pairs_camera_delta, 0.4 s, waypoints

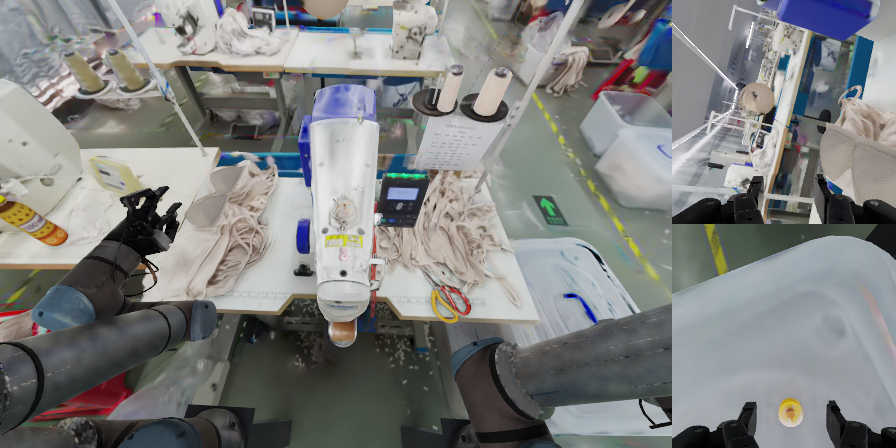R 701 398 714, 2 59 80, -92 -30 25, 59. L -405 -62 638, 8 -68 73, 22 72 65, 44. Camera 754, -3 -59 -81

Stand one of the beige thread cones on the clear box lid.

R: position x=-17 y=-91 z=-81 rotation rx=+3.3 ry=+0.6 rz=-1.2 grip=+28 | L: position x=+0 y=+0 z=+0 rotation rx=-0.1 ry=+0.0 rz=+0.0 grip=-1
